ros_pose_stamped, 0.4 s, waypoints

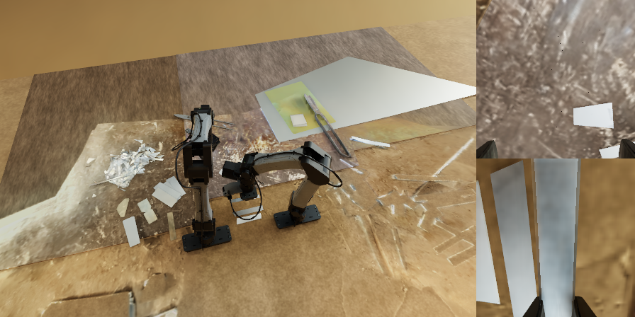R 116 0 66, 1 1 -100, 100 -2 1, 16. L 345 127 131, 1 4 -100, 55 -83 -2, 63. Camera -450 184 1130, 58 -15 -80, -24 -97 0
right_pose: {position: {x: 0.1161, y: 0.0002, z: 0.0658}, orientation: {x: -0.716, y: -0.698, z: -0.008, w: 0.002}}
right_gripper: {position: 0.0163}
left_pose: {position: {x: 0.3452, y: 0.1270, z: 0.1312}, orientation: {x: -0.957, y: -0.290, z: -0.012, w: 0.016}}
left_gripper: {position: 0.0627}

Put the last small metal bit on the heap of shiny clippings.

right_pose: {position: {x: 0.1127, y: -0.0056, z: 0.0589}, orientation: {x: -0.709, y: -0.705, z: 0.005, w: -0.003}}
right_gripper: {position: 0.0107}
left_pose: {position: {x: 0.3272, y: 0.0779, z: 0.1304}, orientation: {x: -0.946, y: -0.326, z: -0.003, w: 0.005}}
left_gripper: {position: 0.0638}
